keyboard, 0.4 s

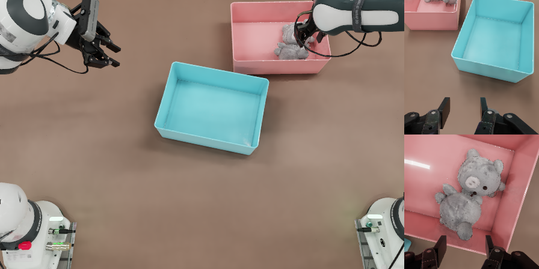R 336 889 638, 0 100 0, 96 0 27, 56. L -258 818 538, 57 82 0, 1 0 -100, 43. Camera 1040, -1 94 34, 100 1 0

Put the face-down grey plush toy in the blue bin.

R> a3 f45 s1
